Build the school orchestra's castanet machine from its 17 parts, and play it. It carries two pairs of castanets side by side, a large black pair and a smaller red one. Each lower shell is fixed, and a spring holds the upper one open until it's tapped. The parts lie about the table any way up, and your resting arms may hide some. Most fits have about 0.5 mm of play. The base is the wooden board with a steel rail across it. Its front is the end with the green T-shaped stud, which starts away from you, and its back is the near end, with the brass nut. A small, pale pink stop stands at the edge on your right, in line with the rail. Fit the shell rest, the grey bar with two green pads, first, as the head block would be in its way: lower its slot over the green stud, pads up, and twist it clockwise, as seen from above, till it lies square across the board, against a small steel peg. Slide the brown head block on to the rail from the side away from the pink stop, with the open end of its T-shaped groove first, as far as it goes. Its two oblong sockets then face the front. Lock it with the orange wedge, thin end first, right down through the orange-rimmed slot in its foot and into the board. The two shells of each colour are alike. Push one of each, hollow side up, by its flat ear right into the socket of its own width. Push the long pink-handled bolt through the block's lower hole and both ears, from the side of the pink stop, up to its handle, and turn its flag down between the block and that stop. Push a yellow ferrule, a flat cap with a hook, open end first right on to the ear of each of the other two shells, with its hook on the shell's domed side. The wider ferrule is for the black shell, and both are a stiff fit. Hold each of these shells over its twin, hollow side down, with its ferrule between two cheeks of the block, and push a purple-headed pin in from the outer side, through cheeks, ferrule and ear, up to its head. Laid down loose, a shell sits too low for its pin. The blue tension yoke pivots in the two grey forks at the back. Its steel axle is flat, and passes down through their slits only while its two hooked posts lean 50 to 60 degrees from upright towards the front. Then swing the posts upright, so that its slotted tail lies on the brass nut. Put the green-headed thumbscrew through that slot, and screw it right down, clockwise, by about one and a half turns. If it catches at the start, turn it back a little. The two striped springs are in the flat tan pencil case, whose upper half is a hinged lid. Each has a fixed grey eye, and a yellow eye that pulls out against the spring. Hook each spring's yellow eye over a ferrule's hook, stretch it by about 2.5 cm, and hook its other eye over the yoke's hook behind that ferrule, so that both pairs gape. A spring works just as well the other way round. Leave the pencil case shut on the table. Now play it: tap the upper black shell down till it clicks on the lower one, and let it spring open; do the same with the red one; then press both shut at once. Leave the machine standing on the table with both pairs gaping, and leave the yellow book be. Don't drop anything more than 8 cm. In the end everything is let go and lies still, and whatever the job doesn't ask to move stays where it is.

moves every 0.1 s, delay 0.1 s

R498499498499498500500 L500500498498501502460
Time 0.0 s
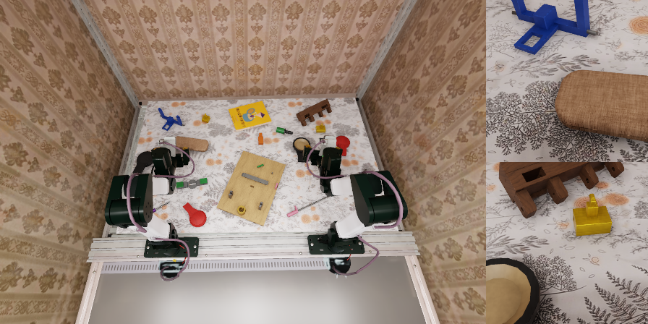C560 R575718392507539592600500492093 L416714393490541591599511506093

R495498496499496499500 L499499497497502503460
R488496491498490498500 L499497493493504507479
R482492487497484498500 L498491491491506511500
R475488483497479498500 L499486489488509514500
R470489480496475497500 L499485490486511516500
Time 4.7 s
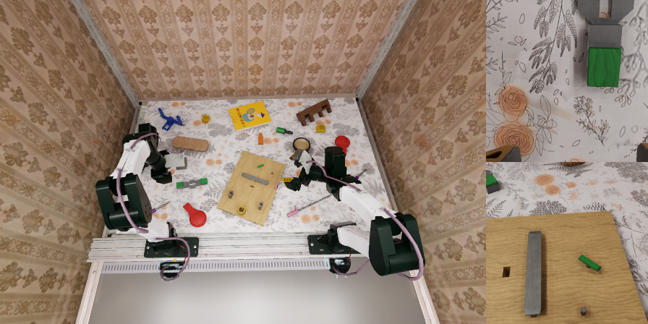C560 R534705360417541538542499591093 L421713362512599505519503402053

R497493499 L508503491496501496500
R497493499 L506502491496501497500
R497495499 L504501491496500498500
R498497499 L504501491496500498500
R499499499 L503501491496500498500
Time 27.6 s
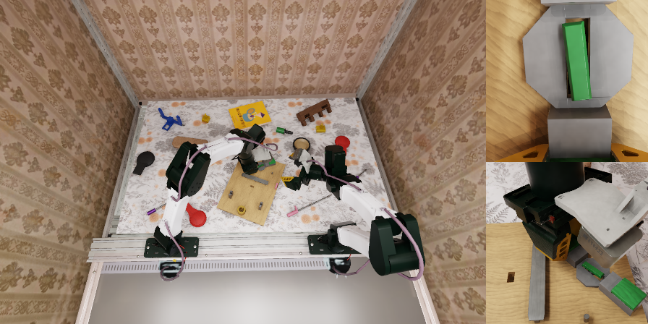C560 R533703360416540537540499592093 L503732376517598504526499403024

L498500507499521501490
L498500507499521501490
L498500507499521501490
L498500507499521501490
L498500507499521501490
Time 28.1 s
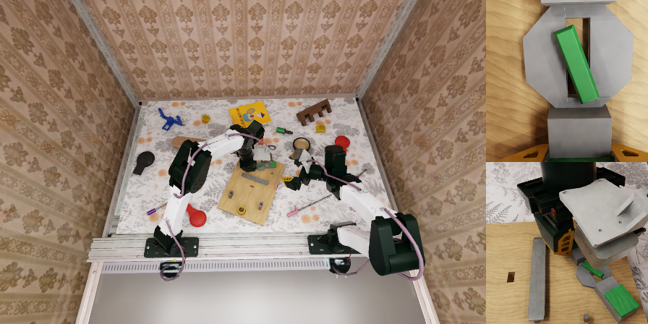C560 R533703360416540537540499592093 L503732379517598500503499400024

L499500506499519501490
L499500505499516501490
L499500503499511500490
L498500502499507500490
L498500501499504500490
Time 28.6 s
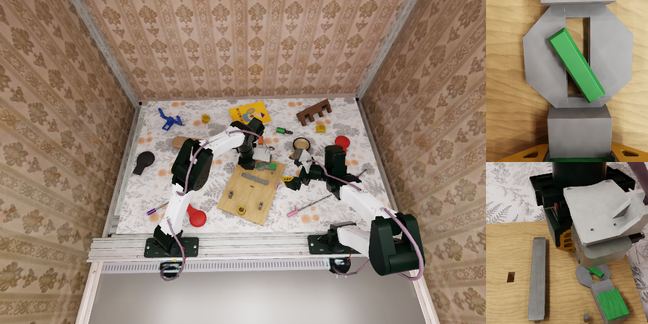C560 R533703360416540537540499592093 L504732380517598497485500401024

L499500501499503500490
hold
hold
hold
hold
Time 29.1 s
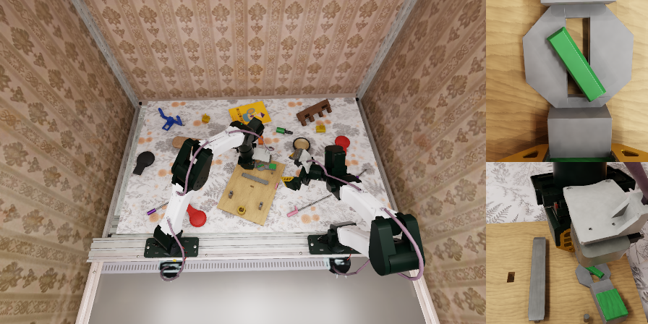C560 R533703360416540537540499592093 L504732380517598497483500401024

hold
hold
hold
hold
hold
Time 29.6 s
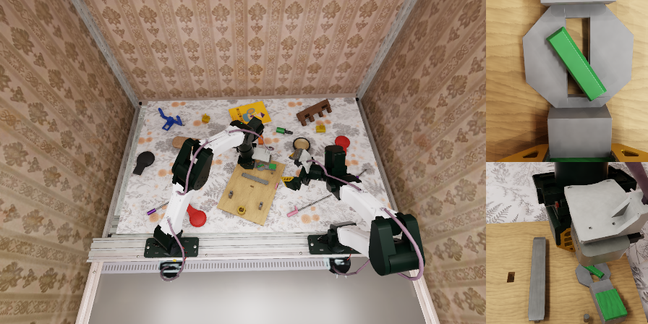C560 R533703360416540537540499592093 L504732380517598496481499402024

hold
L499500501500501500490
L498500502500503500490
L498500503499507500490
L498500505499511500490
L499500505500513500490
L499500505500514500490
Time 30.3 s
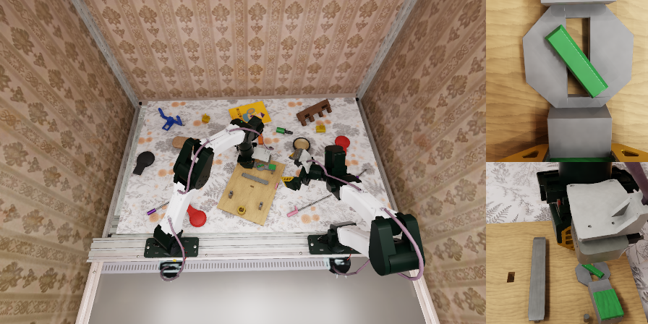C560 R533703360416540537540499592093 L504732381516598494474498403024

L499500504500513500490
L500500504500511500490
L500500502500507499490
L500500501500504499490
L501501500
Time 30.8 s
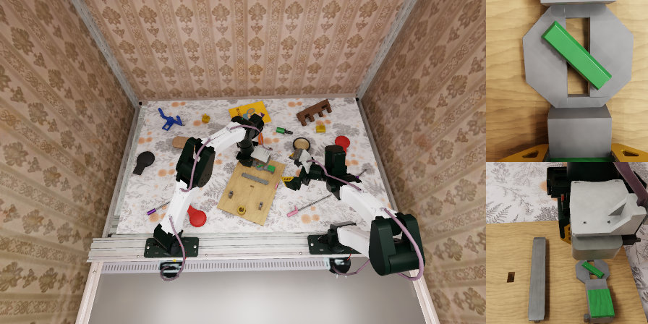C560 R533703360416540537540499592093 L503732382515598491462498408024

L501500500
hold
L501500500500501499526
L501501500500501499526
L501500500500501499521
L502499500
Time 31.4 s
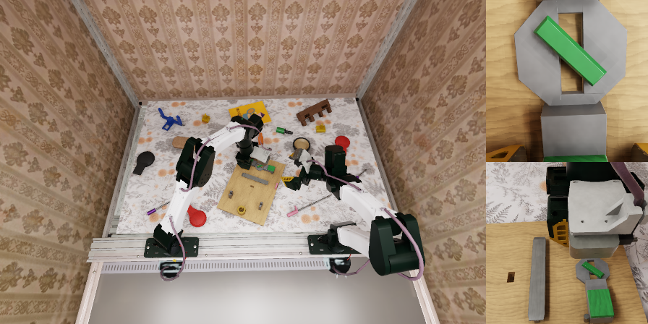C560 R533703360416540537540499592093 L503733382515598490461497408048

L503499501
L503499501
L503499501
L503499501
L503499501
L503499501
L503499500
L502499500
L502499500
L502499500
L502499500
L502499499
L502499500
L502499499
L502499499
L502499499
R504501503499502500460 L501498499
R508502506499505500460 L501496499
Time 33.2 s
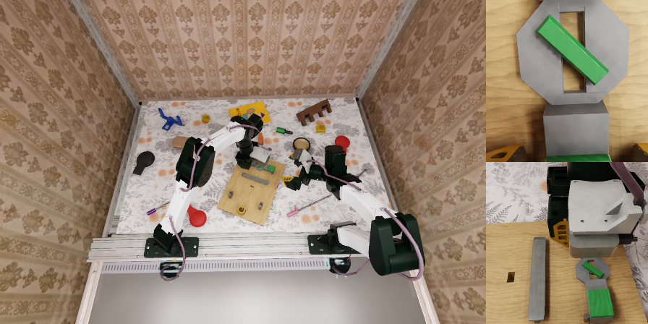C560 R533703360416540537540499592083 L503733382516598490460497408048

R518505515498511499460 L500489500
R528508524497516497471 L499482500
R536511531496521497482 L498473501
R539511534496523496495 L496466501
R532506530499519497500 L495467498
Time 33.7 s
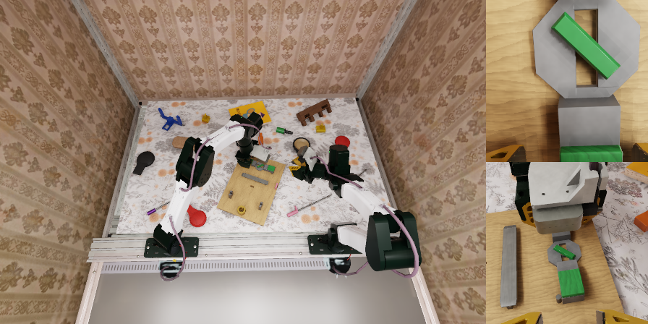C560 R541707365422544545551502586025 L503731384517598492460499408048

R532503532500520497500 L494470494
R535502536501521497500 L494472492
R532499533502519498500 L495474492
R535499535502521498500 L496477493
R537498536502522498500 L496480492
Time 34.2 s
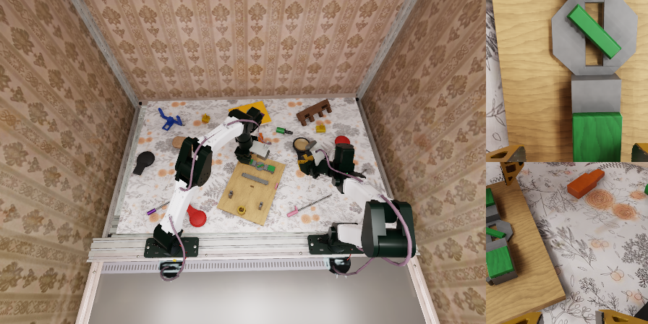C560 R551712373435549558569504573025 L503726385517598492461499408048

R534497533503520498500 L496481492
R536498535503521498500 L497481493
R539498536503523498500 L497481494
R535497534503521498500 L497481494
R538496535504522498500 L498481494
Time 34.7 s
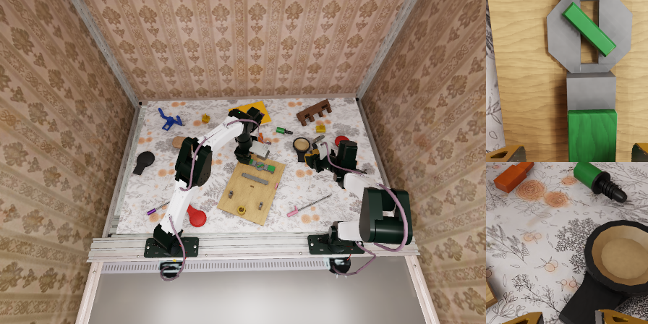C560 R562715383450553569583504556025 L502726385516598491461498408048

R541496537504523498500 L498481494
R537496533504521498500 L498481494
R540496534505523498500 L498481494
R541496535505524498500 L498481494
R538495532505522499500 L499482495
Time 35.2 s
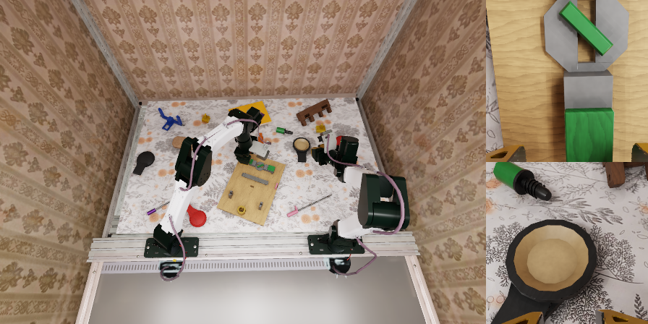C560 R572719392467555577593503538025 L502726384516598491461498408048

R536495533506521499500 L499484496
R532495532506519499500 L500486498
R530496532506518499500 L501486499
R525495530506515499500 L501486499
R520494526507513500500 L502486499
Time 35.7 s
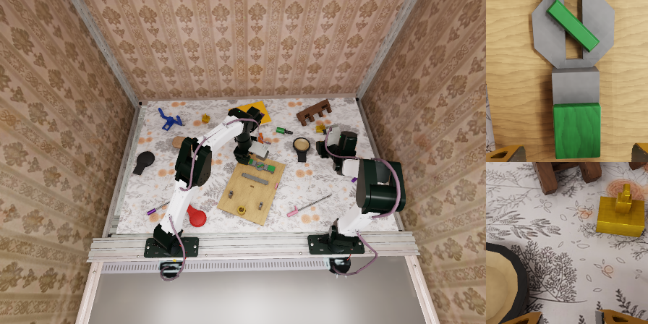C560 R580722401482556581598502520025 L501725383515598489461496408048

R515493524507511500500 L502486500503500499500
R512494521506509500500 L502486500503500498500
R512493519506508499500 L502486500503500498500
R510492516506507499500 L501486500503500499500
R508492516506506499500 L502486500503500498500
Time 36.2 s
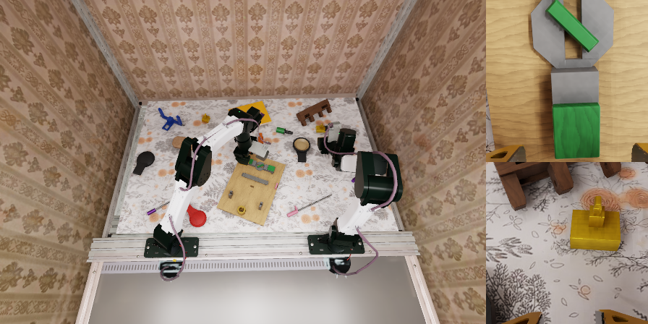C560 R583723407488555583599502513025 L501725383515598489461496408048

R506493516505505500500 L502486500503500498500
R506494517505505500500 L502486500503500498500
R506493514505505500500 L502486500503500499500
R506493511505505500500 L502486500503500498500
R506493509505505499500 L501487500
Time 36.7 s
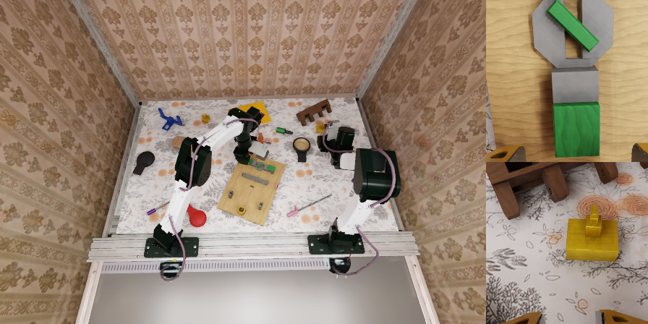C560 R583724409489554583599502512025 L501724383515598489461496408048

R506492509505504499500 L500489500
R506493508505504499500 L501491500
R506493508504504499500 L501493499
R506493508504504499500 L501494499
R506494508504504499500 L501493499
R506494508504504500500 L501494499
R506494508504504500500 L501493499
R506494508504504500500 L500494499
R506493508504504499500 L500494500
R506493508504504499500 L501494499
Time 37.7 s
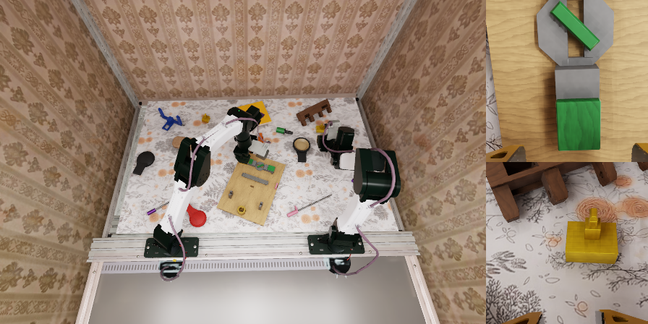C560 R584724410490554584599502511025 L501723384515598490461497408048

R505494507504503499500 L501494499
R505494506504503500500 L501494499
R504495506503503500500 L500494499
R504495505503503500500 L501494499
R504495505503503499500 L500494500
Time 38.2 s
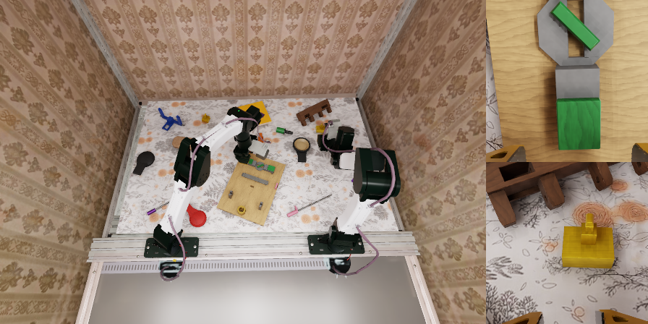C560 R584723410490553584599502510025 L501723384516598491461498408048

R504495505503503499500 L500496499
R504495505503503499500 L500497499
R504495505503502500500 L500497499
R504495505503502500500 L500497499
R504495505503502500500 L500497499
R504495505503502499500 L500498499
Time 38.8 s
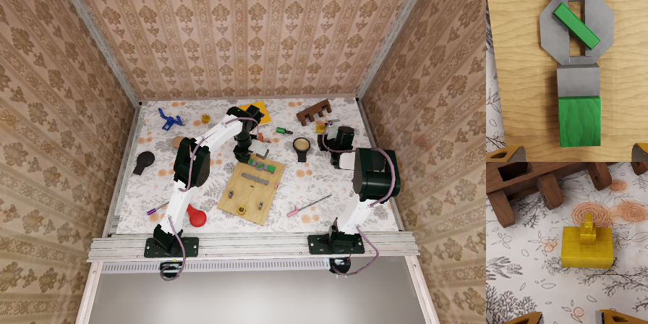C560 R584723410491553584600502510025 L501722384516598491461498408048

R504495505503503499500
R504496504503502500500
R503496504502502500500 L499503500
R503497503 L499503500
R503497503 L500502500
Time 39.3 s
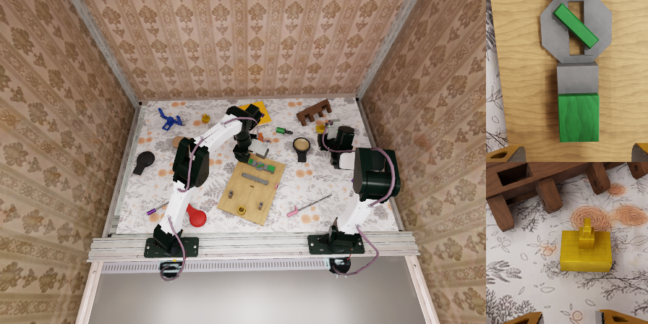C560 R584723411491552585600502509025 L501721384516598492461499408048

R503497503
R503497503 L500502500
R503497503 L500502500
R503498503 L500502500
R503498502
R502499502
R502499501
R502499501
R502499501
R502499501
R502499501
R502499501
